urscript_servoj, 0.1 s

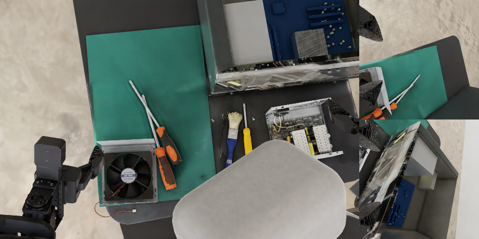R joints 59 -8 -47 -159 -29 44 33, 260 -335 252, 77 22 -60, 26 -96 -2, 92. L joints 26 33 17 -154 35 80 -7, 330 237 174, 57 -28 -77, -47 -89 -2, 72. Camera 151 62 1157, 16 -5 -99, -32 -95 0
servoj([1.0282, -0.1369, -0.8285, -2.7723, -0.4991, 0.7673, 0.5778]) # right
rq_move(0) # right
servoj([0.4572, 0.5722, 0.2903, -2.6806, 0.6175, 1.4008, -0.1217]) # left
rq_move(56) # left

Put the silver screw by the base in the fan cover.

servoj([0.2475, 0.5490, 0.1191, -2.6226, 0.6753, 1.5534, 0.0043]) # left
rq_move(100) # left
